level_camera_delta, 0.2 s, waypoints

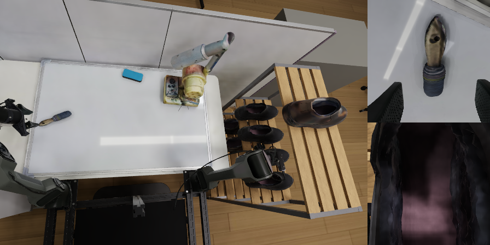R 684 977 134, 53 85 9, 15 1 -99, 94. L -443 952 269, 32 92 21, -53 -1 85, 55. Camera 1057, 23 93 30, 97 -24 0

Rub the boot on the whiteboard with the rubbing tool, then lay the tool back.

R496498498499501500501 L500500500500501500501
